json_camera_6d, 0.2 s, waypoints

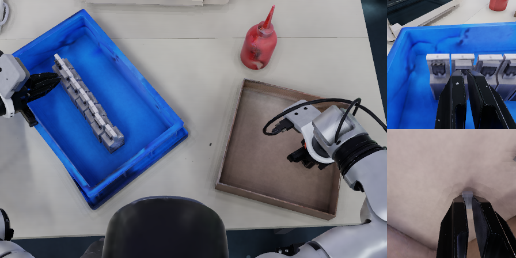R 215 61 895, -7 35 94, 85 -47 24, 8. L -247 -88 845, 71 -41 57, 61 76 -22, 5. Camera 861, 6 -34 -94
{"right": {"position": [0.215, 0.061, 0.895], "rotation": [-0.521, -0.812, 0.262, 0.851, -0.470, 0.236], "gripper": 0.008}, "left": {"position": [-0.247, -0.088, 0.845], "rotation": [0.343, -0.505, -0.792, 0.611, 0.760, -0.220], "gripper": 0.005}}

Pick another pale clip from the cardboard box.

{"right": {"position": [0.217, 0.057, 0.883], "rotation": [-0.520, -0.812, 0.266, 0.852, -0.469, 0.233], "gripper": 0.000}, "left": {"position": [-0.243, -0.091, 0.846], "rotation": [0.344, -0.504, -0.792, 0.611, 0.761, -0.219], "gripper": 0.005}}
